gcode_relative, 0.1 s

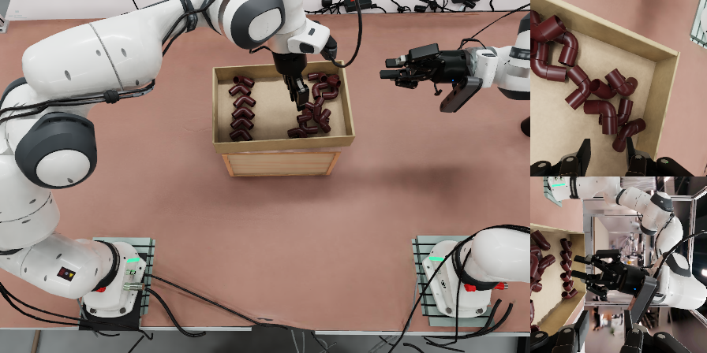R 426 -246 405, 0 100 -2, 0 2 100, 40. L 398 -38 313, -27 -19 -95, -90 -31 32, 41. Camera -55 34 1047, 32 2 -95, -1 -100 -2

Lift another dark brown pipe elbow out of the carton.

T1 G91 G1 X0.0 Y0.0 Z0.0 A0.0 B0.0 C0.0 S40.7
T2 G91 G1 X0.0 Y0.0 Z0.0 A0.0 B0.0 C0.0 S40.8
